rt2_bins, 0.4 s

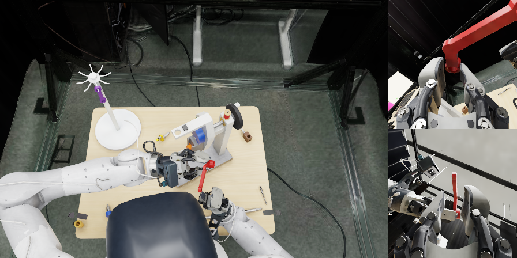R 232 -103 389, 7 39 92, -21 -89 40, 25. L 320 -111 417, -4 -97 23, -76 -12 -63, 22. Camera 17 -44 1255, 44 -3 -90, -1 -100 2

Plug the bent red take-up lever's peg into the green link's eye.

0 129 129 133 128 128 128 206 128 124 121 114 139 132 255
